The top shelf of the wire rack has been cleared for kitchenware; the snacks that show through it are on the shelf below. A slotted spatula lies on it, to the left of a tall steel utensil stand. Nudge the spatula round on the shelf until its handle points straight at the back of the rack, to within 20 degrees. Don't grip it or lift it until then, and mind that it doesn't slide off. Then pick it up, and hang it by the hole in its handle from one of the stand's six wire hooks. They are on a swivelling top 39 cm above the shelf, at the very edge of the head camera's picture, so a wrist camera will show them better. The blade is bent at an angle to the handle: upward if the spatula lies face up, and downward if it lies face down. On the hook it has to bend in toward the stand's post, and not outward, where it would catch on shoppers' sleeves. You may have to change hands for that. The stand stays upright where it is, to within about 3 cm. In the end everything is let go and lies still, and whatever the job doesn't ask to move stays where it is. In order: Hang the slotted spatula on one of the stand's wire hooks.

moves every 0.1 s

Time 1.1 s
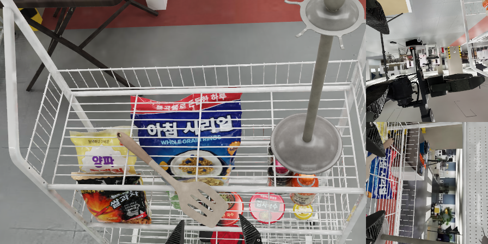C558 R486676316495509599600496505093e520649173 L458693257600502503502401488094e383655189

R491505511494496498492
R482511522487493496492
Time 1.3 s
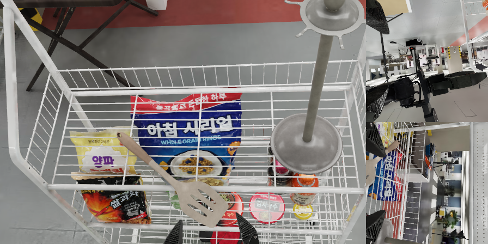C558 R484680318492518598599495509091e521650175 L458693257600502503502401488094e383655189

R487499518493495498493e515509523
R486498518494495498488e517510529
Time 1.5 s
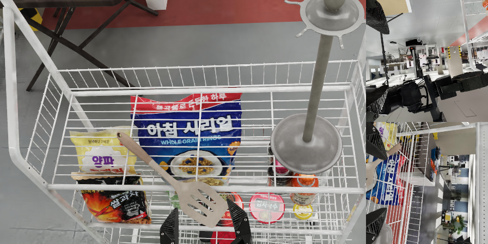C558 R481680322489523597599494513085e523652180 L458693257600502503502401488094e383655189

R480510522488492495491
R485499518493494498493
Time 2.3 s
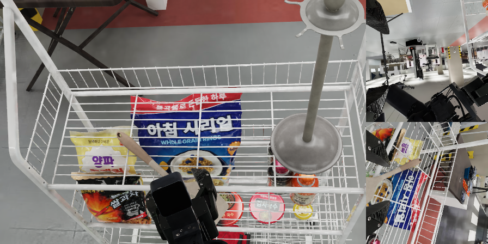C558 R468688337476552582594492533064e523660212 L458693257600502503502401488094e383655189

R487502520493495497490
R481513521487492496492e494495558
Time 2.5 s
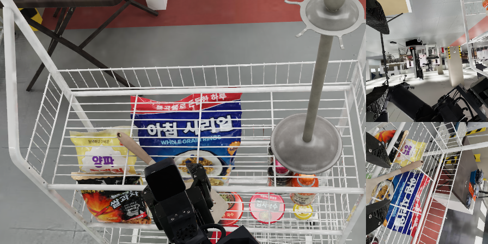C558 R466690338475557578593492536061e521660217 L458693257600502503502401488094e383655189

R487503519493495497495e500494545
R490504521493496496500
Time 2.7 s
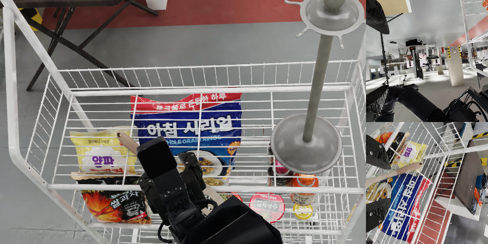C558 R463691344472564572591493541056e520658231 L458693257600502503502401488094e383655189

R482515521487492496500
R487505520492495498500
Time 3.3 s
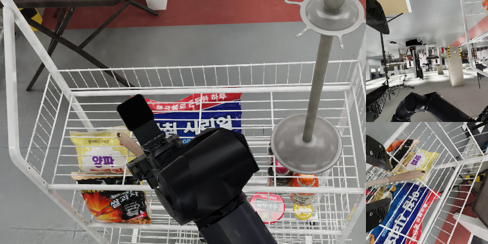C558 R454697354469578555585497553056e517648255 L458693257600502503502401488094e383655189

R496505508496498498500
R491506506495497498500
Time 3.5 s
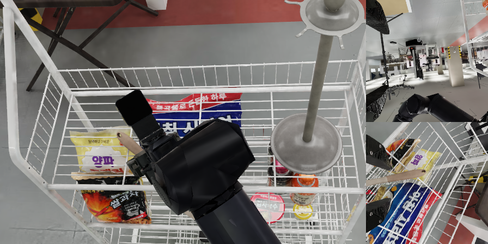C558 R453698355469580552584497554056e516646258 L458693257600502503502401488094e383655189

R492504509496497498500e501480524
R494504507496498499500e505481521
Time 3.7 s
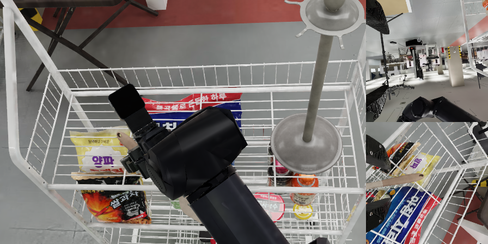C558 R450698355468581549583499556056e515643262 L458693257600502503502401488094e383655189

R502505508497499498500
R499503507497498498500
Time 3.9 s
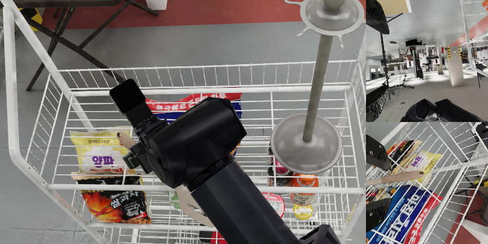C558 R451700357469583546582499557056e516640266 L458693257600502503502401488094e383655189

R496503505497498498500
R495502506498498499500
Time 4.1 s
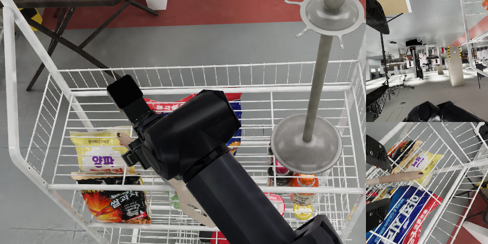C558 R450700358469584544581500558056e515637268 L458693257600502503502401488094e383655189

R497503504e503486512
R500501503e505489509
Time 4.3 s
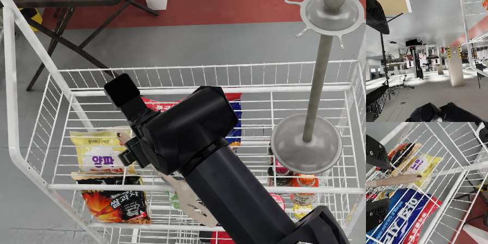C558 R449700359468584543581501559056e515635270 L458693257600502503502401488094e383655189

R505501502
hold
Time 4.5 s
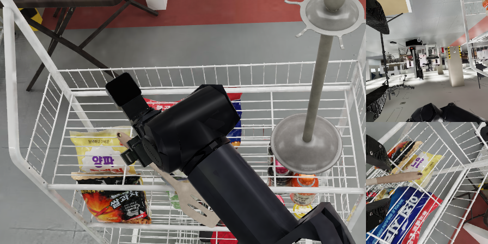C558 R449700359468584544581500559056e516635270 L458693257600502503502401488094e383655189

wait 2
R498515502
R495529504
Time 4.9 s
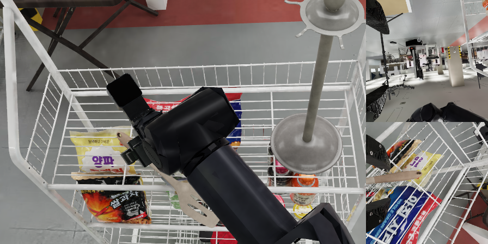C558 R449704361468584544581500559056e515635270 L458693257600502503502401488094e383655189

R496529501
R497522499
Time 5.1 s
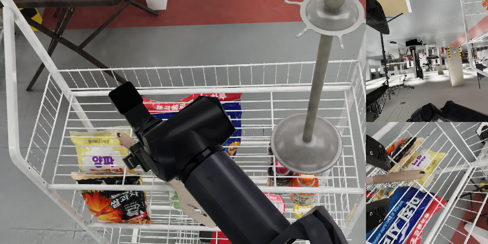C558 R448709361468584544581500559056e514635270 L458693257600502503502401488094e383655189

R498518500
R498512499e499495504
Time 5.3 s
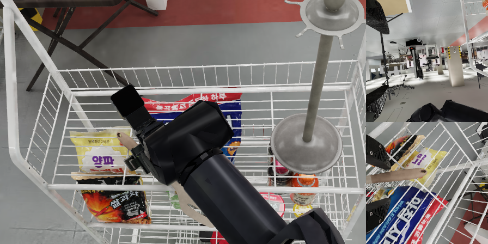C558 R448712361468584544581500559056e513635270 L458693257600502503502401488094e383655189

R498507498e501494505
R504502502500500498500
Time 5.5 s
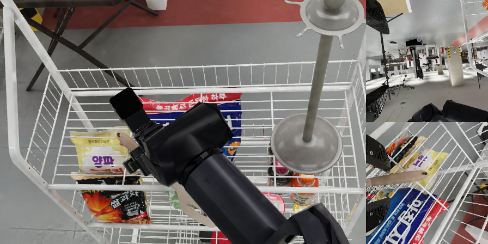C558 R448713361468584544581500559056e514634271 L458693257600502503502401488094e383655189

R504501501499501499500
R509500506499506500500
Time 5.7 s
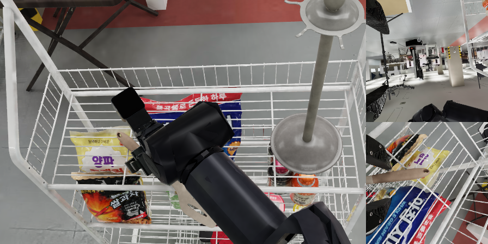C558 R449713361470585544582500557056e514634271 L458693257600502503502401488094e383655189

R514499512499511500500
R517500512498513500500
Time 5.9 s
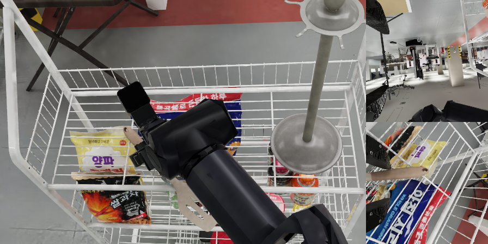C558 R453713364474585546587499550056e512634271 L458693257600502503502401488094e383655189

R517501511498513500500
R518501510498514500500e498497503
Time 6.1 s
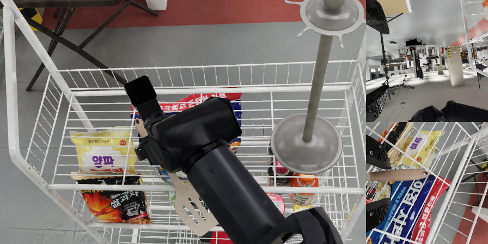C558 R456713366479586547591500541056e511634271 L458693257600502503502401488094e383655189

R519501507498515500500e500498501
R523499509499515499500
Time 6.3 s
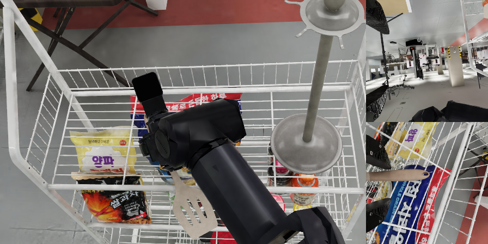C558 R461713368485586548595499531056e511634272 L458693257600502503502401488094e383655189

R523500508499516500500
R519501503499515501500
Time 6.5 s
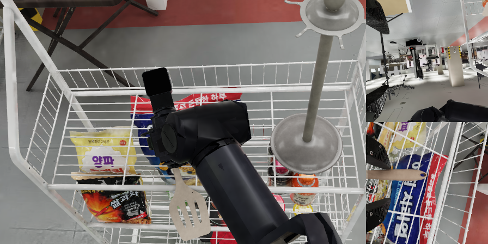C558 R464712370489586549597499523056e511634271 L458693257600502503502401488094e383655189

R520501500499515501500
R511501499500509501500
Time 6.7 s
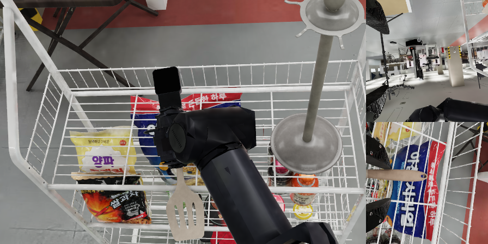C558 R470713370495587550599499511056e511636270 L458693257600502503502401488094e383655189

R507500500500508501500e507501498
R510499500500509501500e507500499
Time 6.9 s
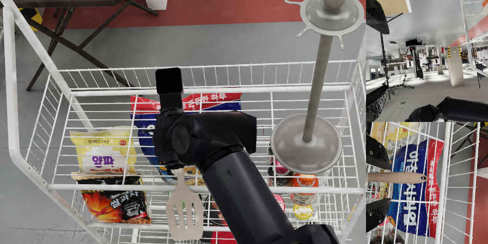C558 R469713370496587550600501506056e511636269 L458693257600502503502401488094e383655189

R515500502500508499500
R503500501500504500494
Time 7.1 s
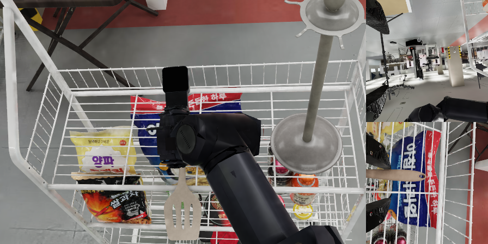C558 R474712370500586550600500500055e512637269 L458693257600502503502401488094e383655189

R494499502500501501494
R491499502500500500495
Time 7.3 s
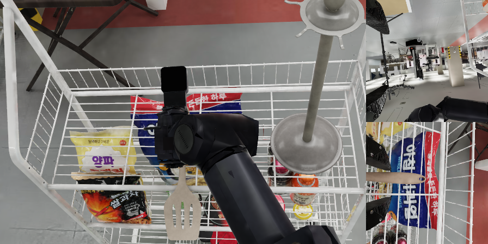C558 R472712371500587550600500499051e511636269 L458693257600502503502401488094e383655189

R492498503e500492507
R492498503e501491508
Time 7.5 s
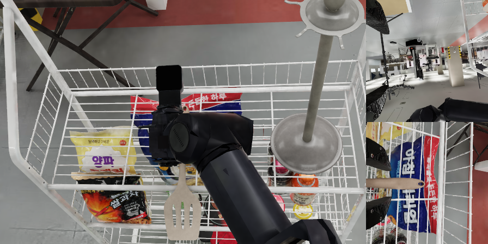C558 R470712371500587550600501499050e511635271 L458693257600502503502401488094e383655189

R498499504
R499500502
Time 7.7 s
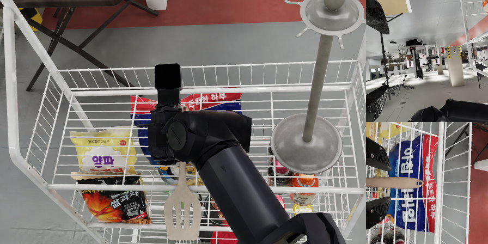C558 R470712372501586550600500499050e511634271 L458693257600502503502401488094e383655189

R497499501
R498499500
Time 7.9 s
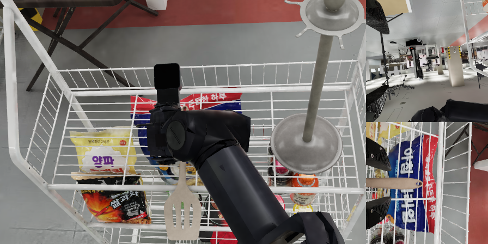C558 R470712372501586550600499499050e511634272 L458693257600502503502401488094e383655189

R498500500
hold
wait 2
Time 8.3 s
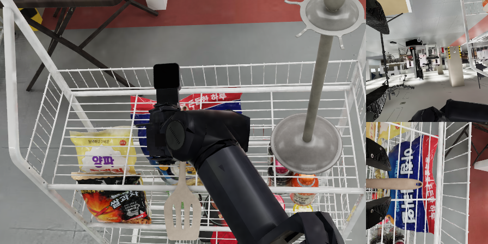C558 R470712372501586550600500499050e511634272 L458693257600502503502401488094e383655189

hold
hold
hold
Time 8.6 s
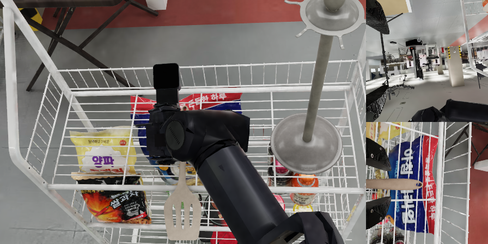C558 R469712372501586550600500499050e511634272 L458693257600502503502401488094e383655189

R500500500500500500460
R500500500500500500460
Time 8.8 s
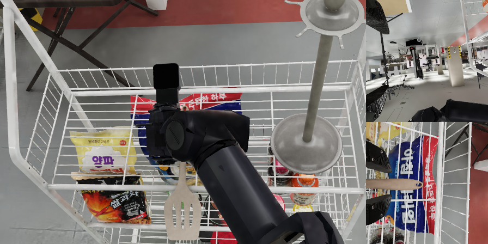C558 R469712372501586550600500499033e511634272 L458693257600502503502401488094e383655189

R500500500500500500460
R500500500500500500476
